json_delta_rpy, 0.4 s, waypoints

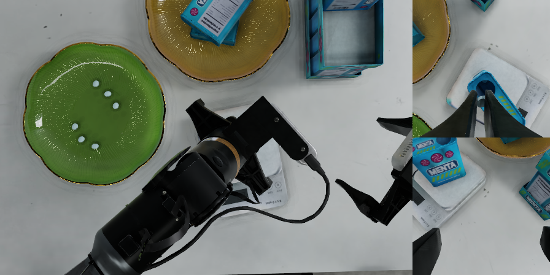R 258 -241 158, 36 53 -77, 81 -59 -2, 99. L 294 -66 162, 22 -29 -93, -78 -62 0, 6. Camera 288 -29 805, 0 2 -100, -4 -100 -2

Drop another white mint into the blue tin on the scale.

{"right": {"position": {"x": 0.0, "y": 0.0, "z": -0.1}, "rotation": {"roll": -0.1, "pitch": 0.0, "yaw": 0.0}, "grip": 1.00}, "left": {"position": {"x": -1.1, "y": -7.7, "z": -6.9}, "rotation": {"roll": -0.2, "pitch": -0.6, "yaw": -0.2}, "grip": 0.04}}
